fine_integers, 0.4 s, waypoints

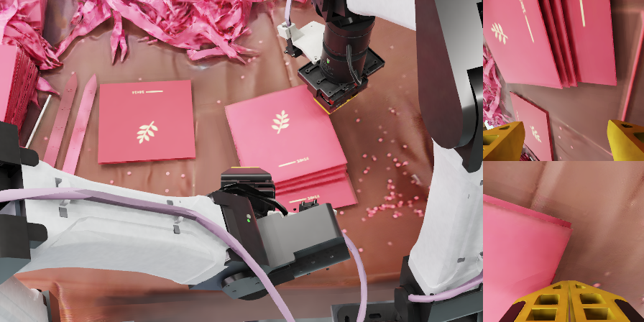R 329 -170 40, 1 -3 -100, 54 -84 3, 0. L 166 -25 59, 70 -3 -71, -71 6 -70, 60. Camera -126 -6 724, 47 -3 -88, -7 -100 -1
32949,-16957,3985,29865,8781,-11,0,16593,-2492,5942,-17064,18289,-7324,5984

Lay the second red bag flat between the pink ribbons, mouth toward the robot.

32958,-17064,3987,29865,8783,-81,7973,16620,-2482,5969,-17051,18269,-7334,6036
